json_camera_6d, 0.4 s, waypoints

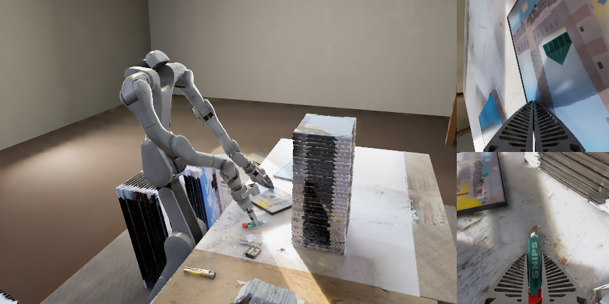R 140 366 2101, 40 79 46, 39 30 -87, 25. L 272 219 2507, 68 58 44, -67 74 5, 0. Camera 1095, 0 -94 -34
{"right": {"position": [0.140, 0.366, 2.101], "rotation": [0.830, -0.526, 0.188, 0.390, 0.305, -0.869], "gripper": 0.025}, "left": {"position": [0.272, 0.219, 2.507], "rotation": [0.302, 0.330, -0.894, -0.668, 0.742, 0.049], "gripper": 0.000}}

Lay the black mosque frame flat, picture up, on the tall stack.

{"right": {"position": [0.121, 0.333, 2.058], "rotation": [0.852, -0.503, 0.143, 0.337, 0.318, -0.886], "gripper": 0.019}, "left": {"position": [0.241, 0.225, 2.502], "rotation": [0.280, 0.330, -0.902, -0.678, 0.733, 0.058], "gripper": 0.000}}
